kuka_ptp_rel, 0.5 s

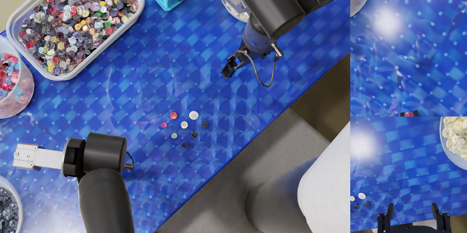R joints 29 36 -83 -90 123 8 -63, 248 -126 85, -1 0 -100, -29 -96 0, 70. L joints -12 23 46 -64 -105 21 55, 295 212 10, 0 1 -100, 58 -82 -1, 16. Camera 140 196 953, 15 -17 -97, -73 -68 0

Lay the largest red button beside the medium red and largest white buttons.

R: PTP_REL {A1 0.32, A2 1.04, A3 -0.41, A4 -0.34, A5 -0.20, A6 1.45, A7 0.84}
R: GRIP(70.1)
L: PTP_REL {A1 0.99, A2 -0.09, A3 -0.49, A4 -5.21, A5 -1.01, A6 -1.54, A7 4.67}
L: GRIP(0.0)
